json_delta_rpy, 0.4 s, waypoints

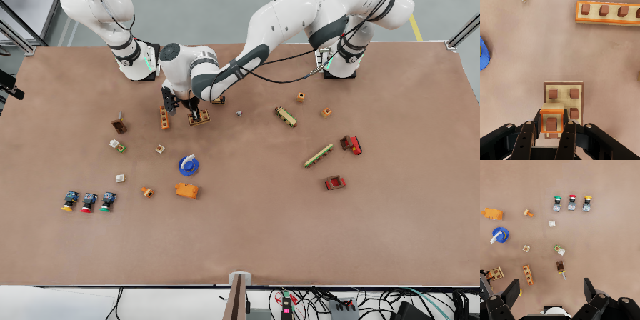R 506 -556 494, -3 0 -100, -1 -100 0, 89. L 321 -181 84, 3 3 -100, -96 -29 -4, 32. Camera 826 28 928, -33 -2 -94, 0 100 -2

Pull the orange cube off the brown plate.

{"left": {"position": {"x": -2.0, "y": 0.5, "z": 10.3}, "rotation": {"roll": 0.1, "pitch": 1.9, "yaw": -0.9}, "grip": 0.00}}
